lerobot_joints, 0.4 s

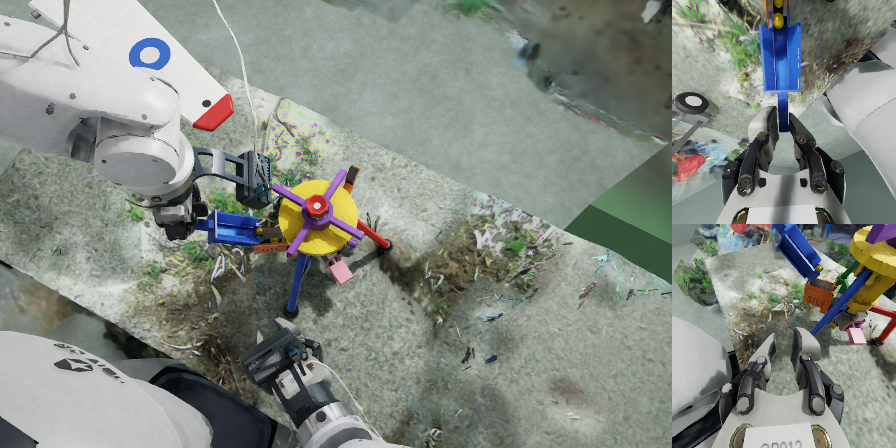R joints -163 42 99 -135 -16 26 -36, 266 -60 105, 46 82 -35, 87 -49 0, 21. L joints 146 67 -139 -110 -34 6 -56, 330 100 176, -5 0 -100, -83 -56 4, 12. Camera 176 -213 956, 30 17 -94, 48 -88 0
{"right_j1.pos": -163.0, "right_j2.pos": 41.9, "right_j3.pos": 99.0, "right_j4.pos": -134.6, "right_j5.pos": -16.0, "right_j6.pos": 26.0, "right_j7.pos": -36.0, "right_grip.pos": 16, "left_j1.pos": 146.3, "left_j2.pos": 67.2, "left_j3.pos": -139.1, "left_j4.pos": -110.3, "left_j5.pos": -34.2, "left_j6.pos": 5.7, "left_j7.pos": -56.0, "left_grip.pos": 10}

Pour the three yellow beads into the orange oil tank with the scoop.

{"right_j1.pos": -163.0, "right_j2.pos": 41.9, "right_j3.pos": 99.0, "right_j4.pos": -134.6, "right_j5.pos": -16.0, "right_j6.pos": 26.0, "right_j7.pos": -36.0, "right_grip.pos": 17, "left_j1.pos": 146.4, "left_j2.pos": 69.9, "left_j3.pos": -139.8, "left_j4.pos": -107.2, "left_j5.pos": -35.9, "left_j6.pos": 5.1, "left_j7.pos": -59.2, "left_grip.pos": 0}
